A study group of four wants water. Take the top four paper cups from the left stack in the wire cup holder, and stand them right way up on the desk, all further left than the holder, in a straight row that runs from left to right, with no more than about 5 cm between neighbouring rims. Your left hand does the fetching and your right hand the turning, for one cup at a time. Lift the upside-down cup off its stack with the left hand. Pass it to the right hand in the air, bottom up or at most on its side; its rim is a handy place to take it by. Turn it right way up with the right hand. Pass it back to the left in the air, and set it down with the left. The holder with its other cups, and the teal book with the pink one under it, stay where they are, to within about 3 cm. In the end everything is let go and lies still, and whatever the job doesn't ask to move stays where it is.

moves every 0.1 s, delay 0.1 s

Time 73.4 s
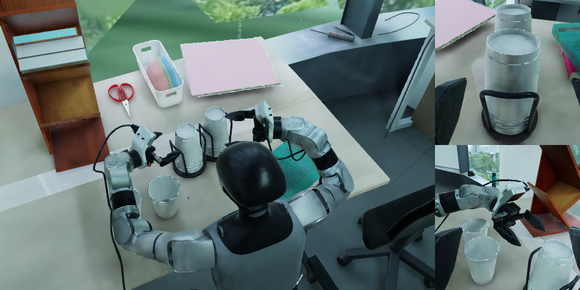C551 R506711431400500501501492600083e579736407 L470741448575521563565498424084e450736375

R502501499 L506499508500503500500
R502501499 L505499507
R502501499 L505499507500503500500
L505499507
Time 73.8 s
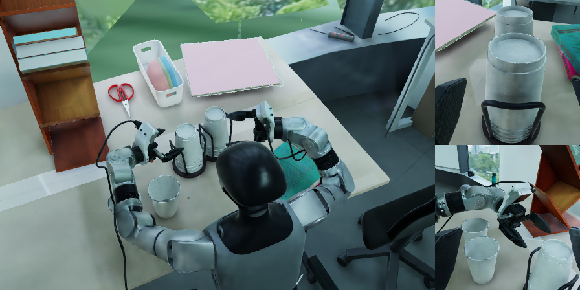C551 R507711431400500501501492600083e579736407 L471741450576520562563497423084e452735378

L505498505
L503499503
L503498501
L502498501
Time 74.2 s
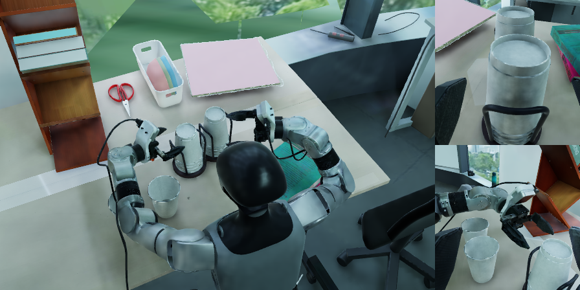C551 R507711431400500501501492600083e580735407 L472741451576520561563497422084e453734380

L503497501
L503497501
L503497501
L503497500
L503496500
L503496500
L502497501
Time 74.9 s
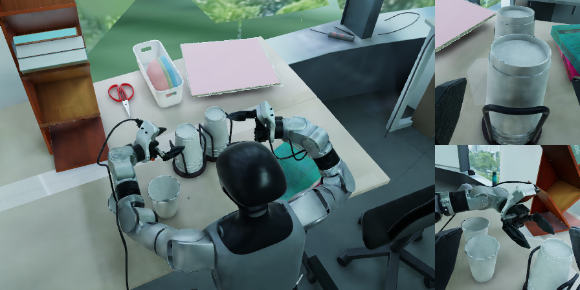C551 R507711431400501501501492600083e580735407 L472741451577520561563497422084e453734380

L502497501
L502497501
L503497500
L503497500
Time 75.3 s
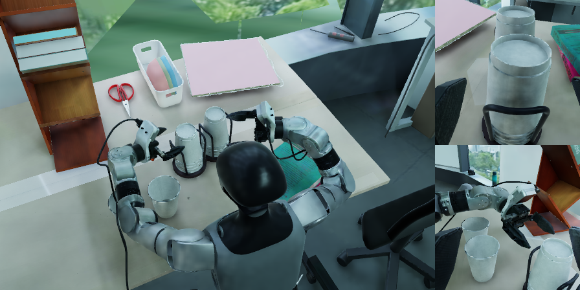C551 R507711431400501501501492600083e580735407 L472741451577520561563497422084e453734380

L510499506
L515501511
L518502514
L515501512
